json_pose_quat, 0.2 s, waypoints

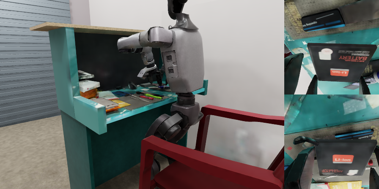R 165 -86 74, 6 33 -94, -99 16 0, 58. L 176 -34 72, -6 -34 -94, 98 -18 0, 81. Camera -523 729 276, 71 -66 -25, -68 -73 0
{"right": {"position": [0.165, -0.086, 0.074], "rotation": [0.131, -0.638, 0.750, 0.110], "gripper": 0.058}, "left": {"position": [0.176, -0.034, 0.072], "rotation": [0.112, 0.757, 0.630, -0.134], "gripper": 0.081}}

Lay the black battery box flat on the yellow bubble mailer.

{"right": {"position": [0.165, -0.087, 0.074], "rotation": [0.130, -0.636, 0.753, 0.110], "gripper": 0.042}, "left": {"position": [0.175, -0.033, 0.070], "rotation": [0.111, 0.757, 0.630, -0.134], "gripper": 0.045}}
